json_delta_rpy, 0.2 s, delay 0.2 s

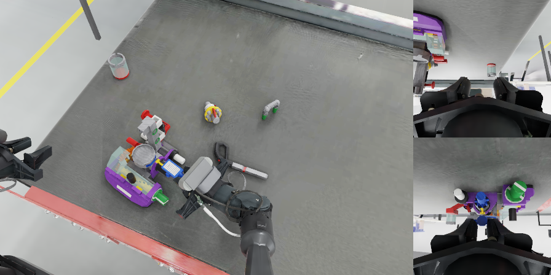R 365 -51 90, 28 82 -49, -95 31 -2, 13. L 285 273 173, 81 -4 -58, 4 100 -1, 35. Camera 131 -195 760, 46 17 -87, 35 -94 0

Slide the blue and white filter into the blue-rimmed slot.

{"right": {"position": {"x": -1.7, "y": 4.5, "z": -2.5}, "rotation": {"roll": -0.5, "pitch": 0.3, "yaw": 1.1}, "grip": 0.00}, "left": {"grip": 0.42}}
